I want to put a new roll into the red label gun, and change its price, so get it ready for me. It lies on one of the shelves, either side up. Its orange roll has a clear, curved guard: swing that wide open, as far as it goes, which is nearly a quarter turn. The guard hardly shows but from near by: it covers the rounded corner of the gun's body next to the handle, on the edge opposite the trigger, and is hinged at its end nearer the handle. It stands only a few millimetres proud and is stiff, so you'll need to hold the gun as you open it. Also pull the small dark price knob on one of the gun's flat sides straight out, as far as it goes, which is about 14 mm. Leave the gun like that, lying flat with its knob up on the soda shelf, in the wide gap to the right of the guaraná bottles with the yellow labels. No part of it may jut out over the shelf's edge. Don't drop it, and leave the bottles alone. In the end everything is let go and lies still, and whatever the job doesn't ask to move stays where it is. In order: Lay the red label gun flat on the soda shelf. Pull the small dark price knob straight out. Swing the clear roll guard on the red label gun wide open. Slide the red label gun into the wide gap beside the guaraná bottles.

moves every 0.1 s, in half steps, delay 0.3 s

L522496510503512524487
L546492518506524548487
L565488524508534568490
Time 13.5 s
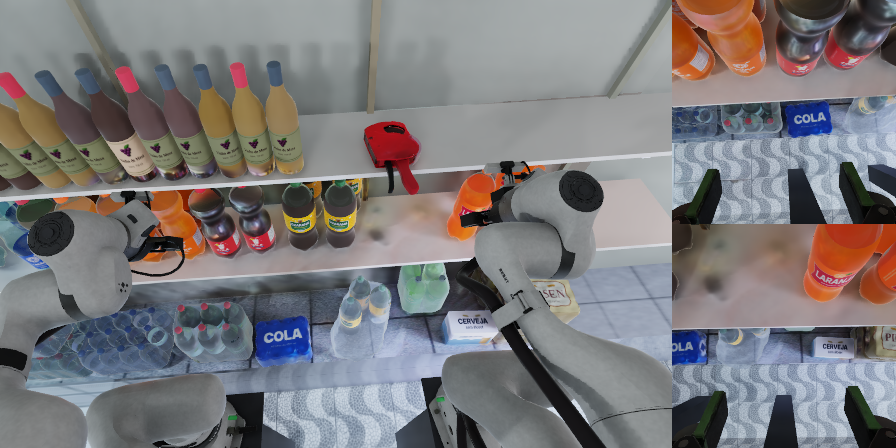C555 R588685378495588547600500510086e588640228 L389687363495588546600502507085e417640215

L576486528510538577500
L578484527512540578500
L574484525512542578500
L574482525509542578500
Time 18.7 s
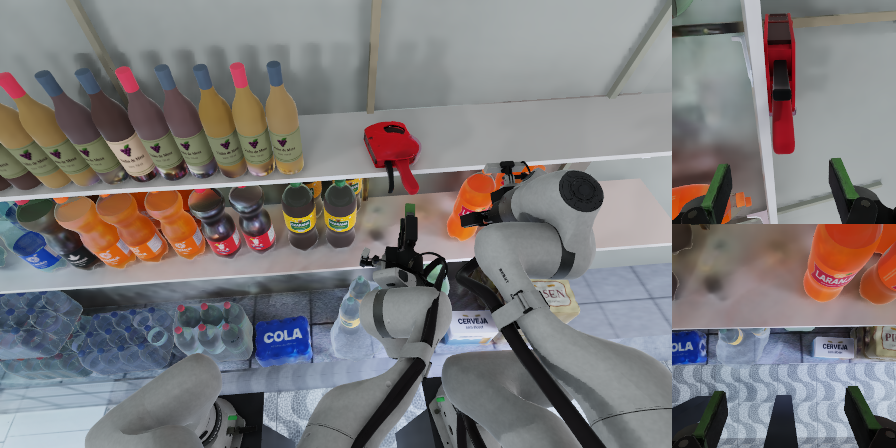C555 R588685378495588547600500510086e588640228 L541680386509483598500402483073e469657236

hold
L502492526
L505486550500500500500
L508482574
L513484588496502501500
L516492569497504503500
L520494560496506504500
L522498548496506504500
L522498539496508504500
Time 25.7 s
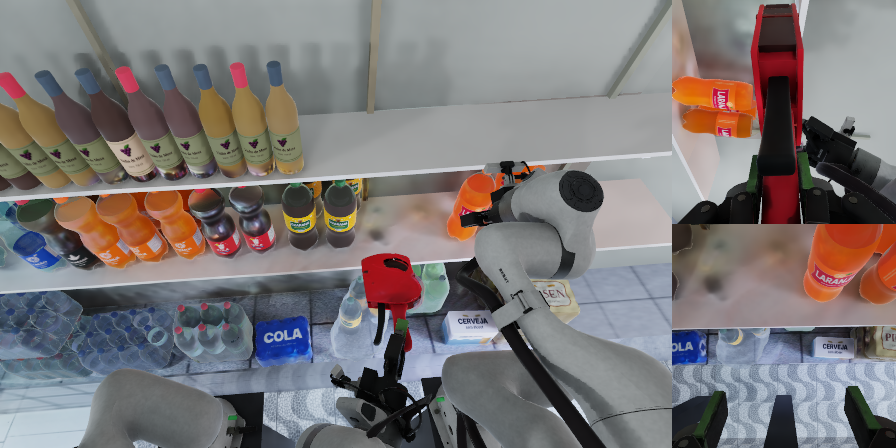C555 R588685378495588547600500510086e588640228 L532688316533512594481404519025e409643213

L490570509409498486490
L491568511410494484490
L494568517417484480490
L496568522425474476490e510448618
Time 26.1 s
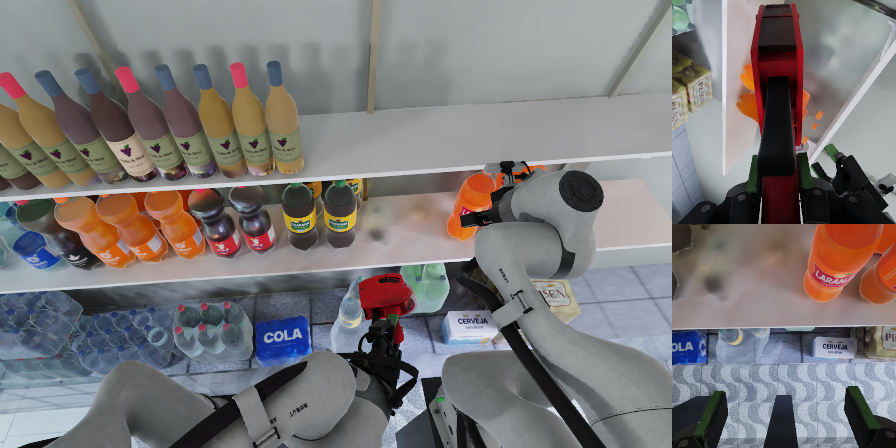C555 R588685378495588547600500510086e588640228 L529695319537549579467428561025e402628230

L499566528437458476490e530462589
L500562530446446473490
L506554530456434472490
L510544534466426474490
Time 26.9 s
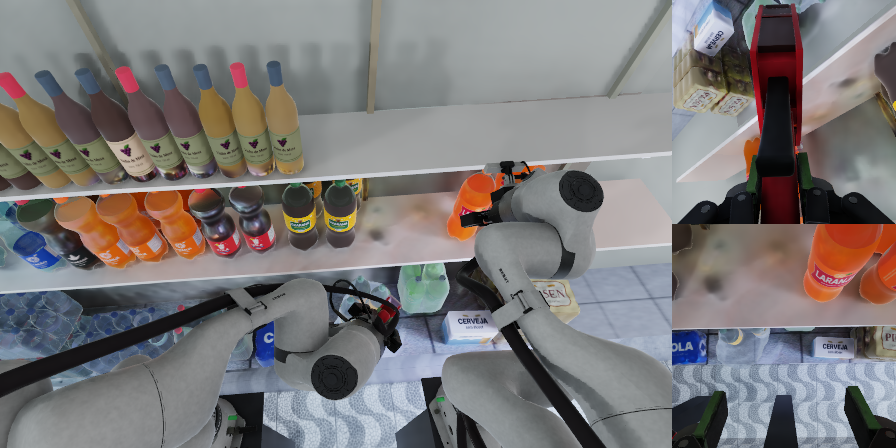C555 R588685378495588547600500510086e588640228 L524713331527578556416491553025e410617251

L512534552494412481490
L513532556495412480490
L515532559498414477490
L517532560503414473490
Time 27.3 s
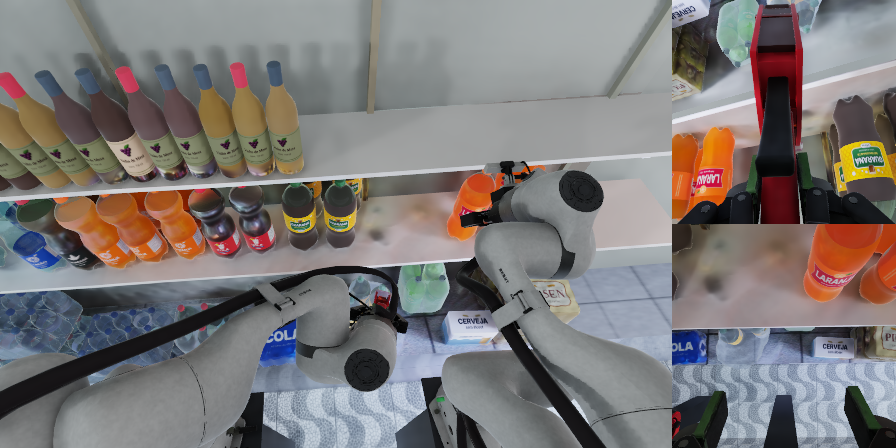C555 R588685378495588547600500510086e588640228 L524719337512579560401503516025e419617255

L521534565507418466490
L527536565509420459490e519524769
L535542571514426447490
L534554577518430443490
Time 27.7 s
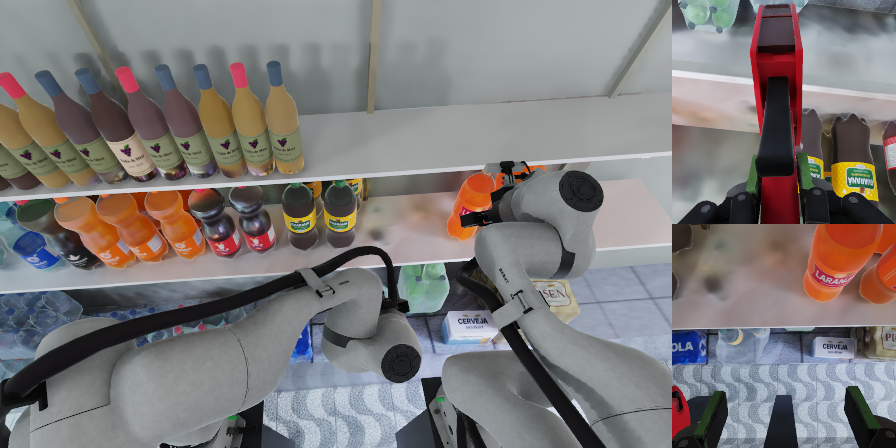C555 R588685378495588547600500510086e588640228 L522725346494575566405516473025e428617271

L529566576527442443490
L529566574538452444490
L531556569551466443490
L534544567560474441490
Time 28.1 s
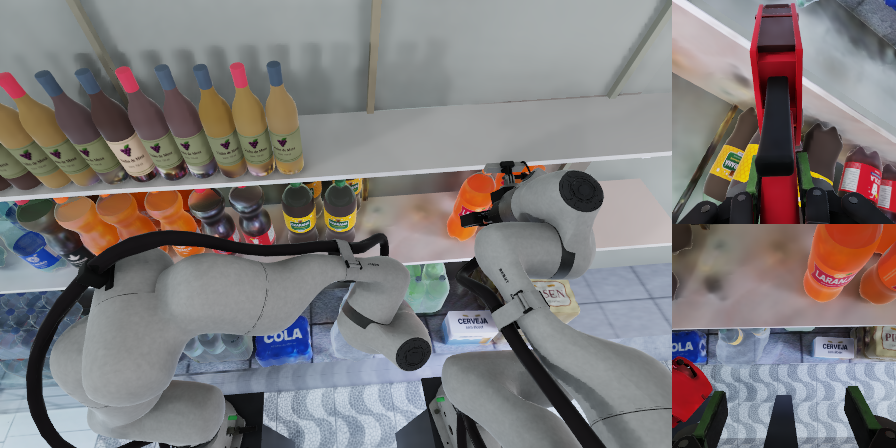C555 R588685378495588547600500510086e588640228 L524733360491568573433551445025e432621299

L535538565564482439490
L534536564568488438490
L534538561570494440490
L532542560570496440490
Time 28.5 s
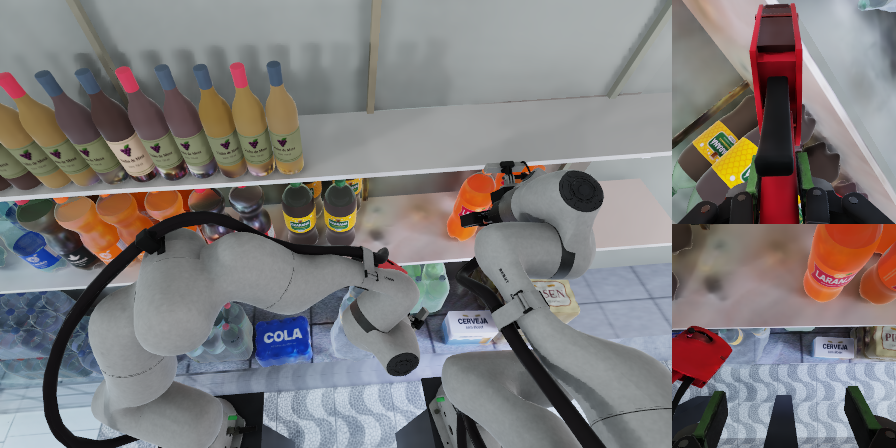C555 R588685378495588547600500510086e588640228 L527740370498550587458578454025e439629311

L542556567562500446490
L553566579555502453490e605644551
L572590591538502471490e595654546
L584608599523500484490
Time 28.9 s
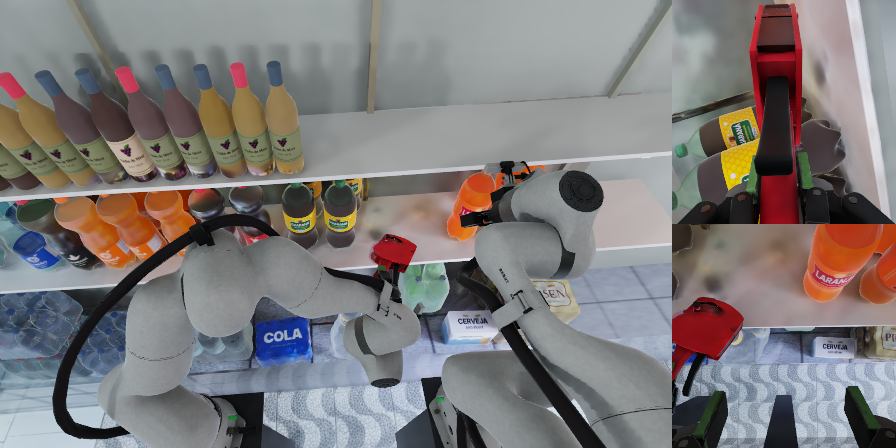C555 R588685378495588547600500510086e588640228 L530749381508514599490599486025e452645321

L584596581516496494490
L576578560511494498490
L555546534508494500490
L540518515507496502490
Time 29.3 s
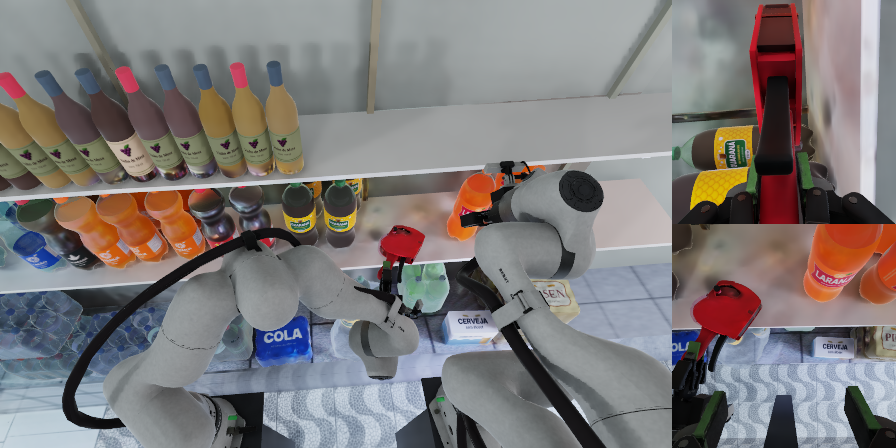C555 R588685378495588547600500510086e588640228 L539765394512504599500600496025e461662327

L528498507507496505490
L520488504507498505490
L515486502508498506490
L511488501507498507490
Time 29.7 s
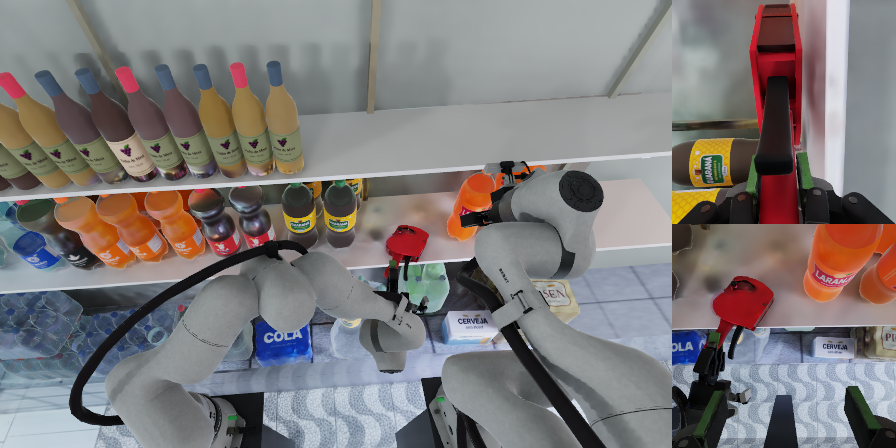C555 R588685378495588547600500510086e588640228 L543770397510503599502600497025e465671328

L510492499505498506490
L504494499506498503490
hold
L494498500
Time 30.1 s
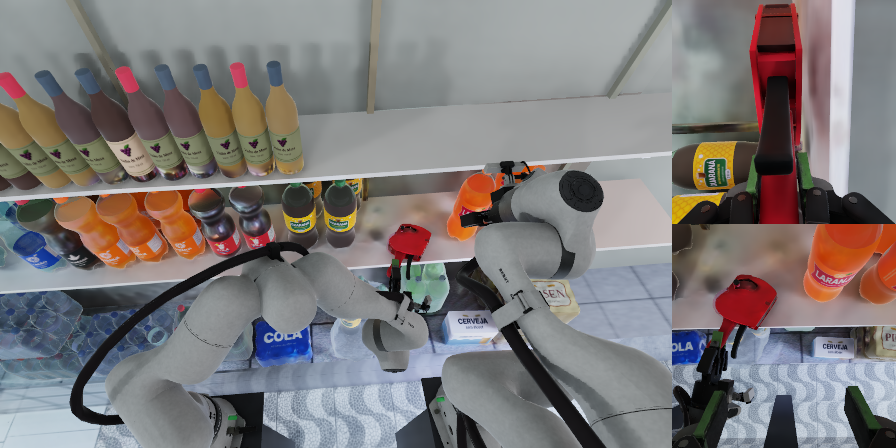C555 R588685378495588547600500510086e588640228 L545769397510502599501600498025e466672328

L496500501
hold
hold
hold
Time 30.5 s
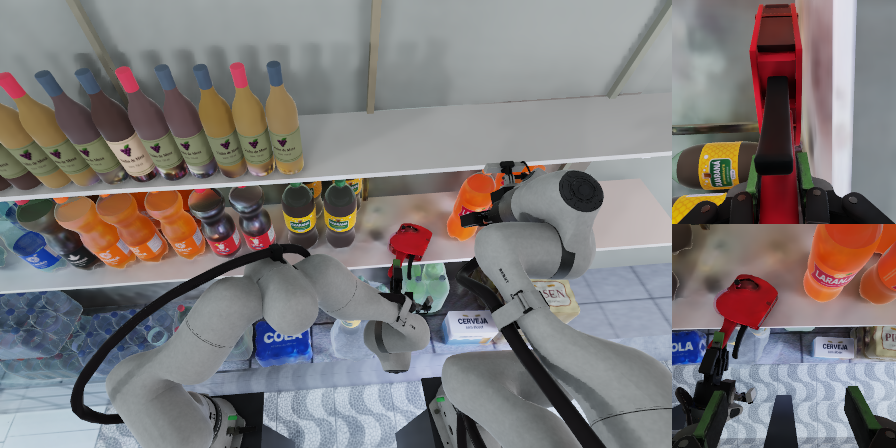C555 R588685378495588547600500510086e588640228 L545769397509500600500600500025e467673328

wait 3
L500504497
L500510497
L500514497
L499520499
L500522500
L501520501
L501518501
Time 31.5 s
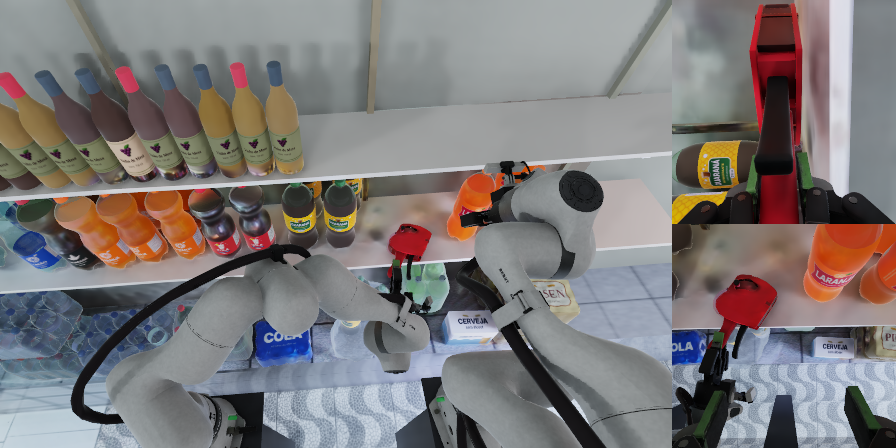C555 R588685378495588547600500510086e588640228 L545770397509500600499600500025e467674328

L501518501
L501516501
L501516501
L501516501
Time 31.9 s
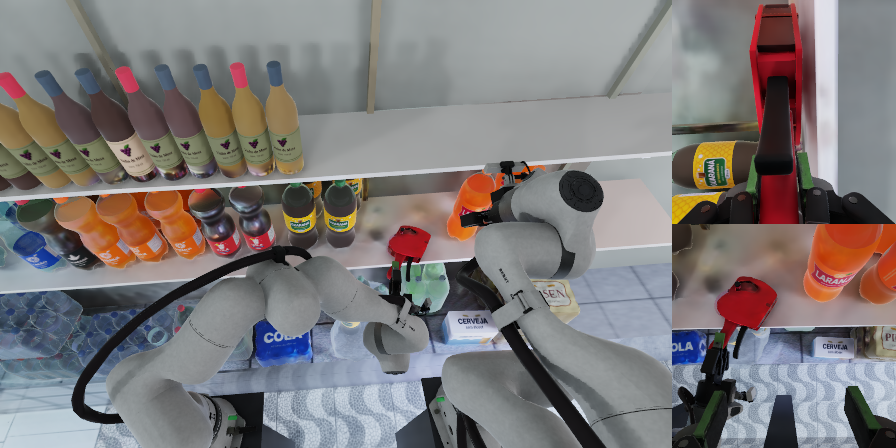C555 R588685378495588547600500510086e588640228 L545773397509501600499600500025e467676328

L501516501
L501520501
L500522500
L500526500
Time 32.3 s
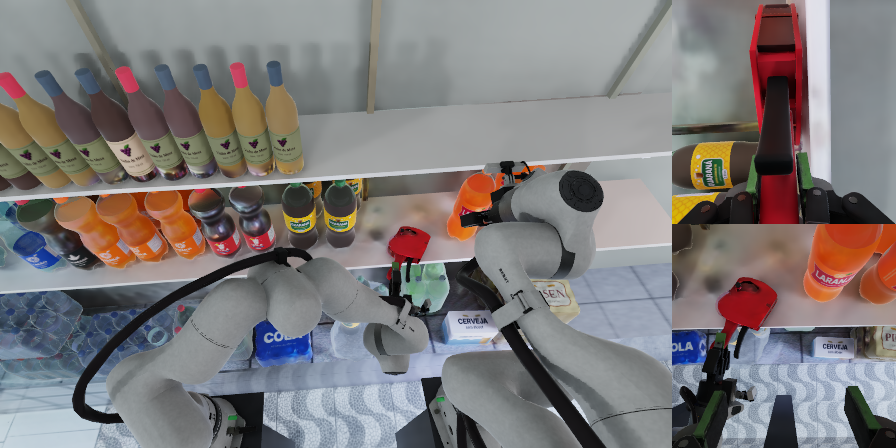C555 R588685378495588547600500510086e588640228 L545774397509500600499600500025e468677328

L499528499
L499532499
L499534499
L497538497
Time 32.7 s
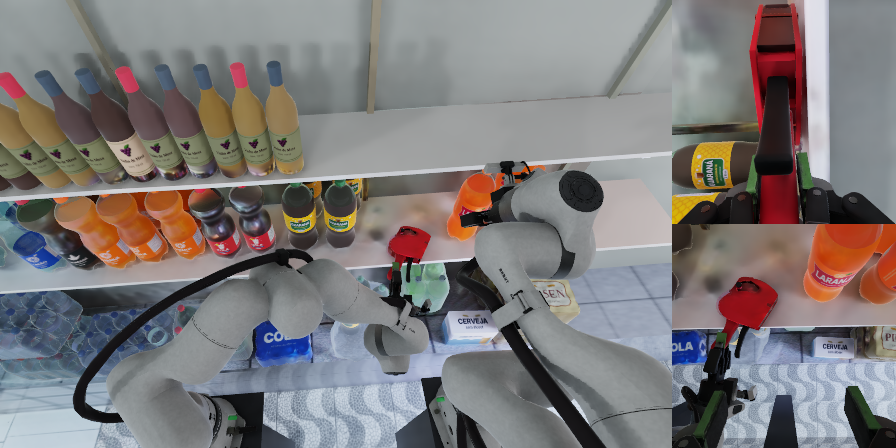C555 R588685378495588547600500510086e588640228 L545774397509499600499600502025e468678328

L497540497
L496542498
L496544498493502501490
L496544498493502501490
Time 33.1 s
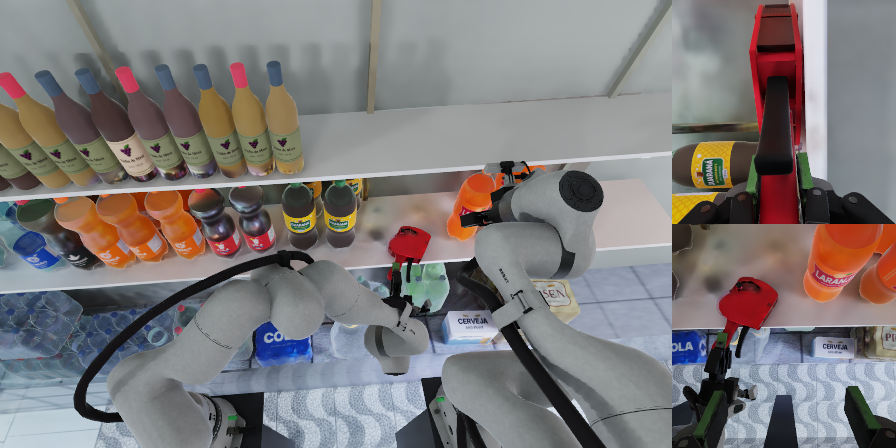C555 R588685378495588547600500510086e588640228 L545775397509497600500600503025e469680328

L496544498493502501490
L494542497493500501490
L496542496491500502490
L496542496490500501490
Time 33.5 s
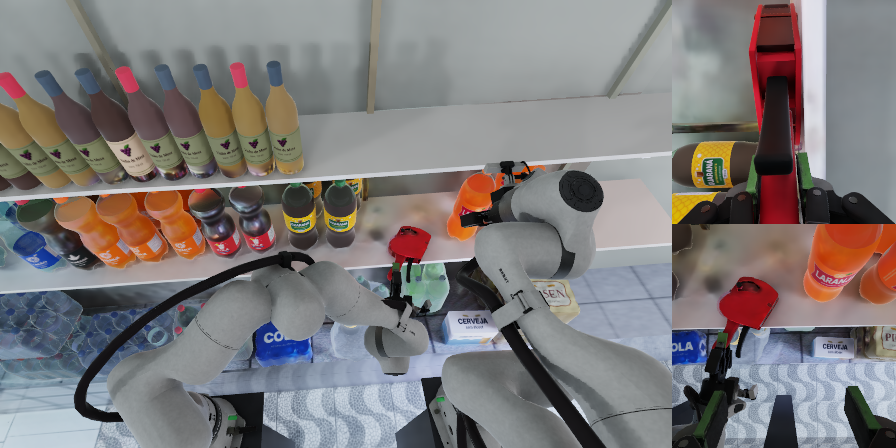C555 R588685378495588547600500510086e588640228 L546775397509496600500600504025e469681328

L494542497490500501490
L496542496490500501490
L496542496491500502490
R479516519508510490460 L496536496491500502490
R458532538514522482460 L494530497491500502490
R442556555520530474460 L493524495491500502490
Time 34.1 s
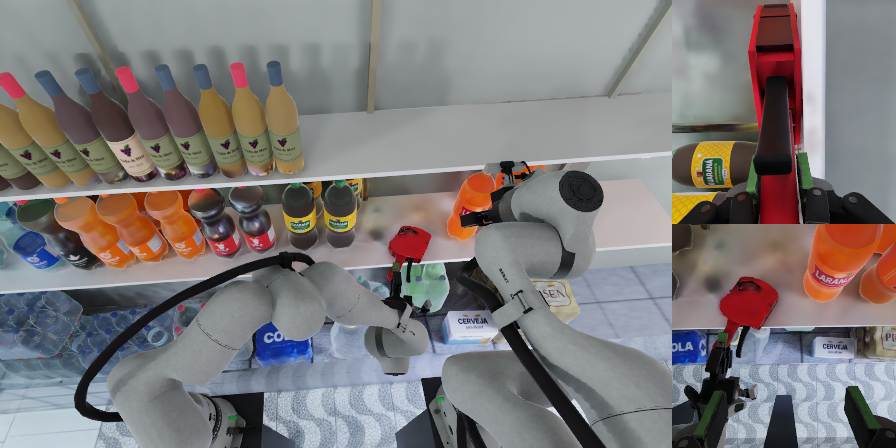C555 R588685378496588547600500509084e586639229 L546776397509496600501600504025e469681328

R440574565521534467468 L493518495491500502490
R450590570522532464477 L493514495491500502490
R455598573520530463487 L493508495491500502490
R459608574516524467500 L493506495491500502490
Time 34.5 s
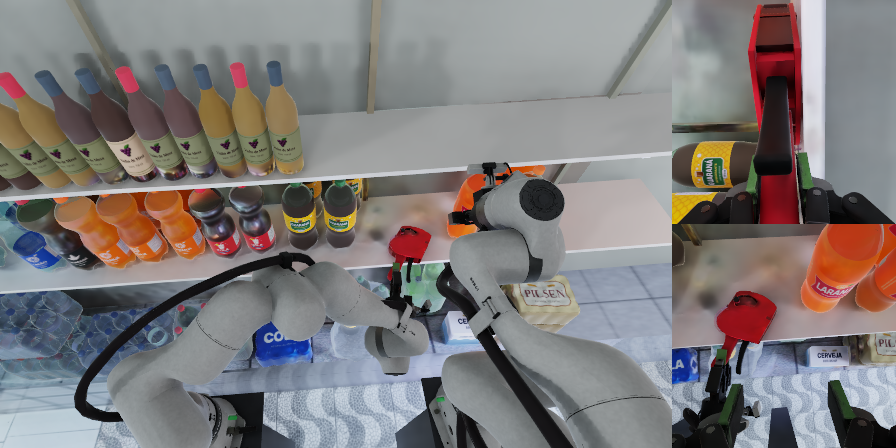C555 R577692385512583555599488497050e578636233 L546776397509496600501600504025e469681328

R459612574511518471500 L493502495491500502490
R461618573505512476500 L493502495491500502490
R462620572501508480500 L493502495491500502490
R458620570495506488500 L493502495491500502490
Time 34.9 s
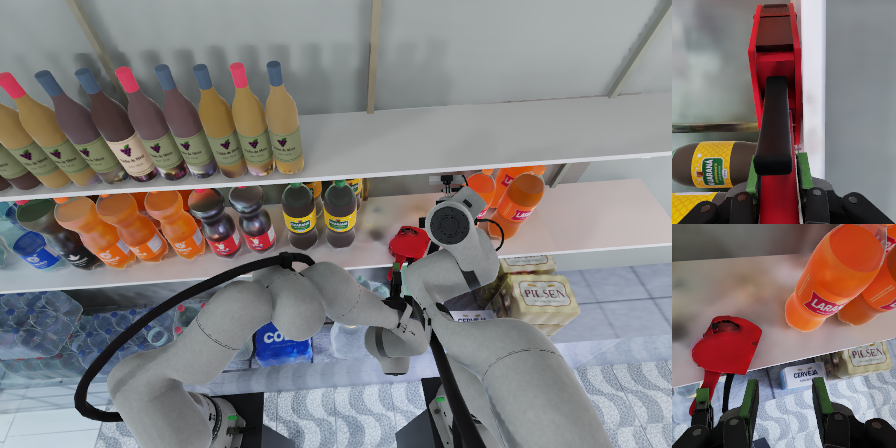C555 R570708394533574559594470484041e561631245 L546776397509496600501600504025e469681328

R455620570492506494500 L493502495491500502490
R451620568487506504500 L493502495491500502490
R447622567484508509500 L493504495491502502490
R440618562481512520500 L493504495493502501490
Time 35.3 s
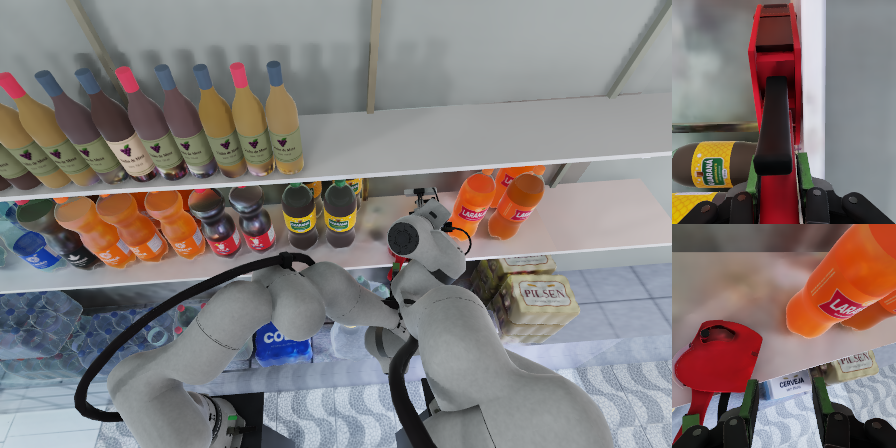C555 R565727402542572556590461482041e545628266 L546775397509497600501600503025e469680328

R433614560477516529500 L494504497
R431596555477520537500 L494506497
R431580549477526543500 L496508498
R433560539477530546500 L499508499
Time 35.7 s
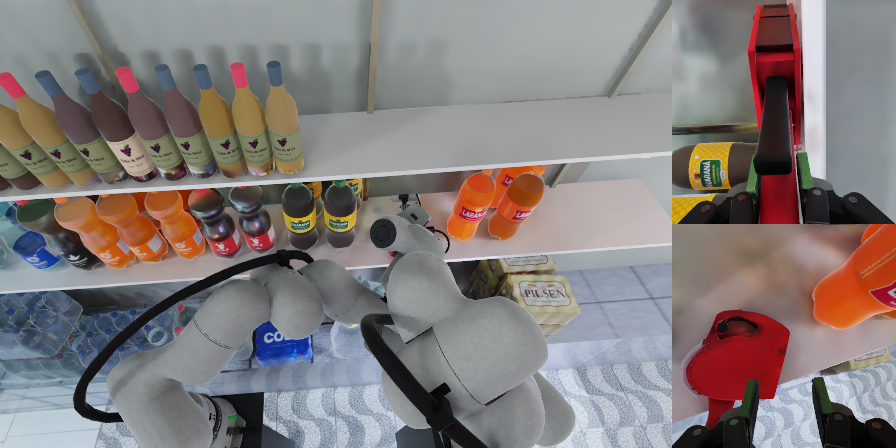C555 R559744408541578548591463481041e541626285 L545775397510499600500600501025e468679328

R432546532477534546500 L500508500
R449522522482524530500 L500506500
R470506514488512516500 L501506501
R486498505493504507500 L501506501
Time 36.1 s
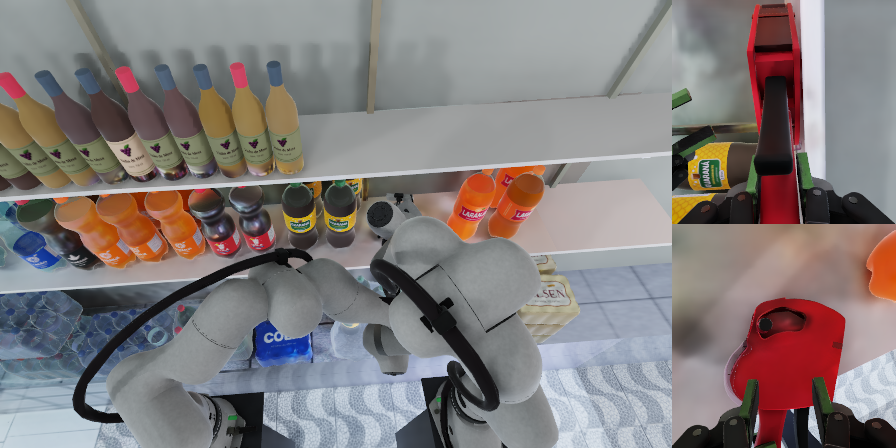C555 R549757414527591532594482470041e546625305 L545775397510500600500600500025e468678328

R490500498494502503500 L501506501
R494502497 L501506501
L501504501
L501504501
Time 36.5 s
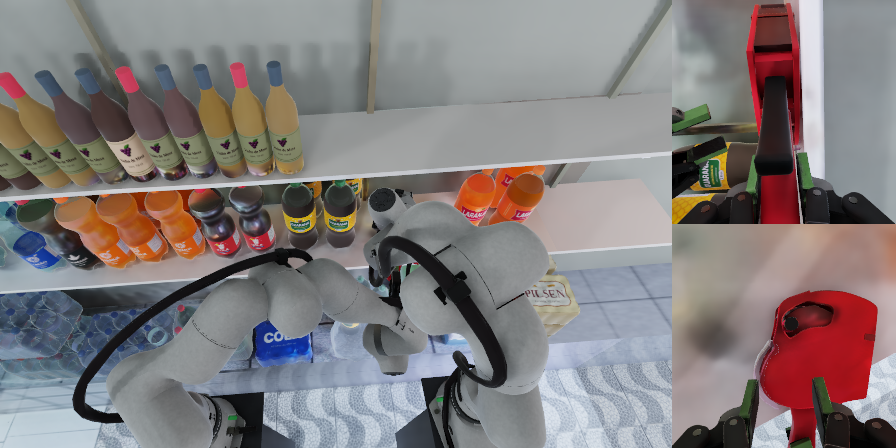C555 R547757416524593530594486468041e550624310 L545775397510500600500600500025e468678328

R503498503 L501504501
L501504501
L501504501
hold
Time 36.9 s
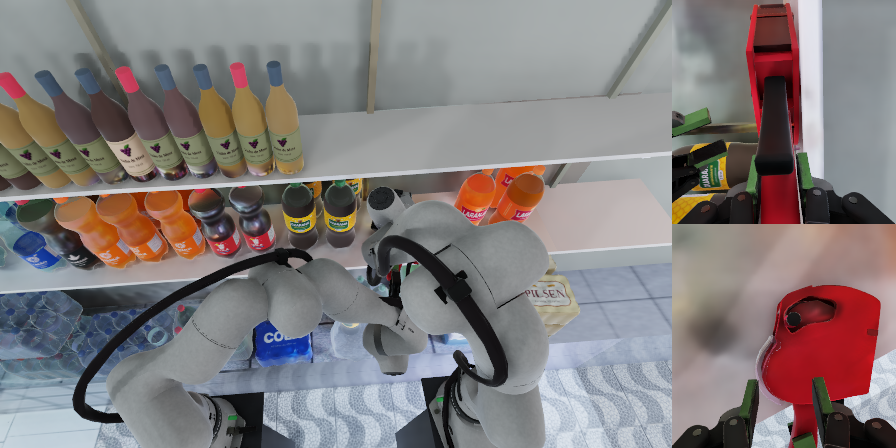C555 R546757415524593528593486467041e550624310 L545775397510501600500600500025e468678328

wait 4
R517512519508500506500
R535522539514502512500
R539524543516500512500
R546532545517500509500
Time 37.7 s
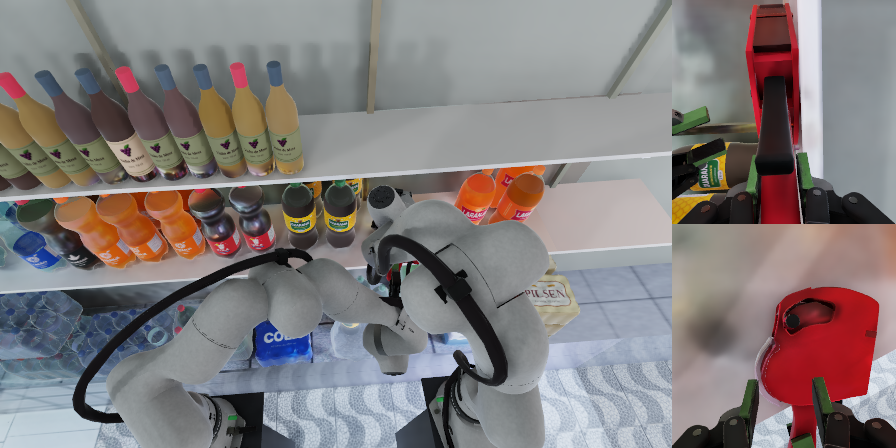C555 R547758416522593528593487467041e550625312 L545776397510501600500600499025e468678328

R539534540517500509500
R531534537515500508500
R525530531514500504500
R516530526511498501500
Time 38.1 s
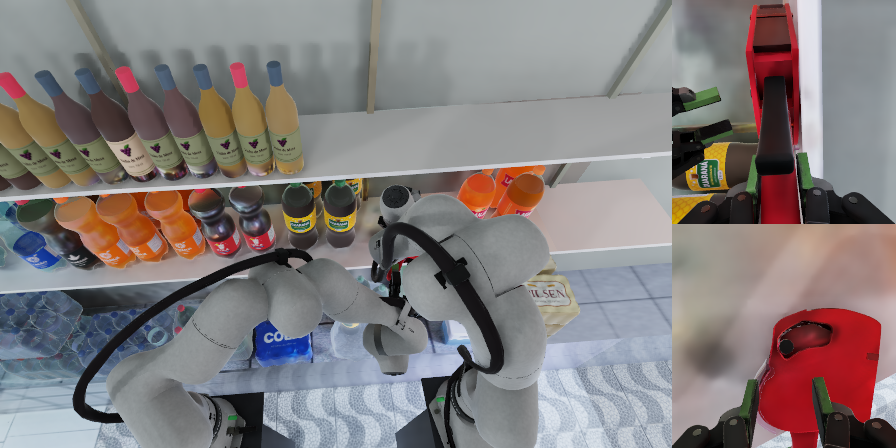C555 R552760422517593532594495465041e552625316 L545776397510501600500600499025e468678328

R507528523508498500500
R503528521508498500500
R503522521508498500500
R505520523509498498500
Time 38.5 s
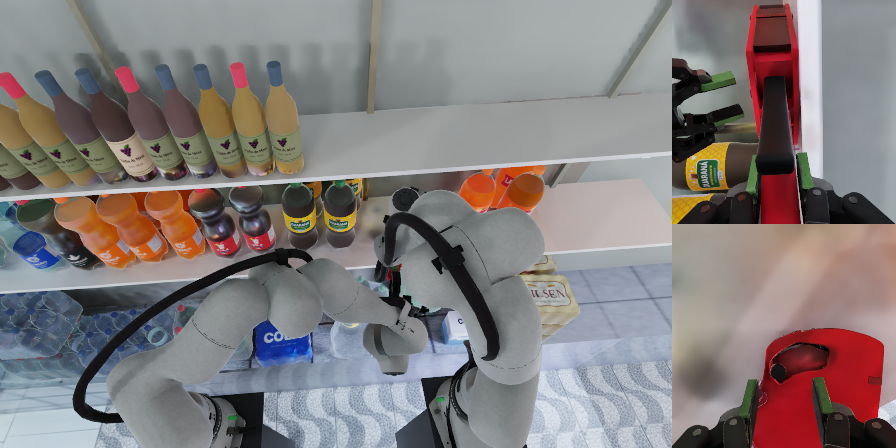C555 R555764424515593535594498465041e552627321 L545776397510501600500600499025e468678328

R503520524509498498500
R502522526509498498500
R502520523506498497500
R503516521506498497500
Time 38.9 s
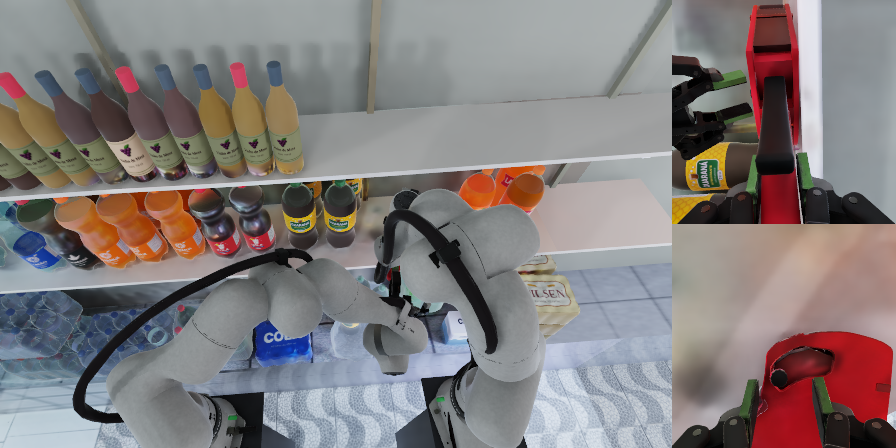C555 R555766426514592536594499465041e552629324 L545776397510501600500600499025e468678328

R503512519506498497500
R503508516507498499500
R502506514507498499500
R502506514507498499500
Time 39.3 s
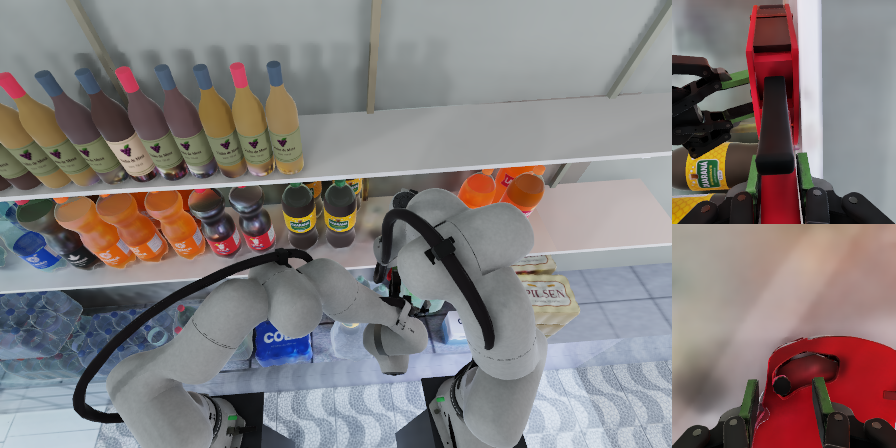C555 R555768427514592535594499465041e551630325 L545776397510501600500600499025e468678328

R504506510
R503506506
R501504504
hold
